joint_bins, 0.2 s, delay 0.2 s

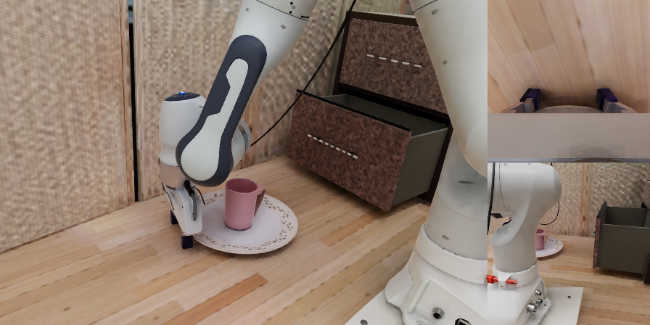R joints 22 33 5 -130 -7 162 5, 455 240 15, -2 -2 -100, 95 -30 -1, 79. Camera -153 626 505, 68 -62 -41, -64 -76 9

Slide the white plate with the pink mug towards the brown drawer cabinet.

125 126 127 122 124 131 127 254
